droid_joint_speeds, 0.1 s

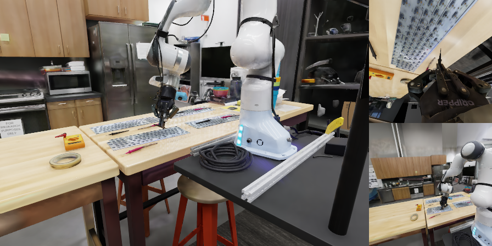R joints 3 5 16 -154 50 145 -141, 328 187 78, -20 42 -89, -91 -42 0, 10. Camera -413 720 358, 71 -64 -29, -67 -74 -1

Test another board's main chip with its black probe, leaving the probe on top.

[-0.79, 0.51, 0.41, 0.53, -0.10, -0.86, -0.31, 1.00]
